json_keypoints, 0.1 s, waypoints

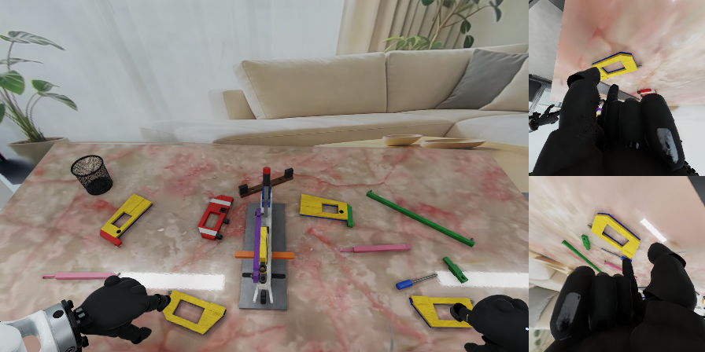R 254 -408 85, 2 34 -94, -100 1 -2, 34, tips -5 -132 192, 7 -170 188, -26 -133 97, -14 -131 88, 7 -125 77. L 273 201 88, -10 -34 -93, 95 -32 2, 33, tips -47 129 193, -37 157 187, -41 124 94, -31 126 85, -12 122 85. Camera 96 -12 689, 68 -1 -73, 0 -100 1
{"right": {"points": [250.8, -449.5, 198.1, 280.8, -408.8, 86.0, 226.6, -408.1, 84.8], "thumb": [-5.1, -132.5, 192.5], "index": [6.7, -170.1, 187.7], "middle": [-26.1, -133.2, 96.6], "ring": [-13.6, -130.6, 87.8], "little": [7.3, -125.0, 76.9]}, "left": {"points": [285.1, 242.3, 199.8, 298.4, 192.7, 88.2, 248.4, 209.8, 87.2], "thumb": [-46.8, 128.9, 192.8], "index": [-36.6, 156.7, 186.6], "middle": [-40.7, 123.7, 93.6], "ring": [-30.6, 125.7, 85.2], "little": [-12.0, 122.5, 84.7]}}

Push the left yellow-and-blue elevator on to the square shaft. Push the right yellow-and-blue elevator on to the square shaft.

{"right": {"points": [245.9, -462.9, 196.5, 276.4, -420.3, 84.8, 219.3, -419.6, 84.1], "thumb": [-4.1, -132.4, 192.4], "index": [7.0, -169.6, 187.5], "ring": [-13.7, -130.7, 87.8]}, "left": {"points": [284.8, 241.2, 200.5, 299.3, 191.7, 88.6, 246.7, 209.8, 87.6], "thumb": [-46.4, 129.1, 192.8], "index": [-36.4, 156.3, 186.4], "ring": [-30.7, 125.8, 85.1]}}
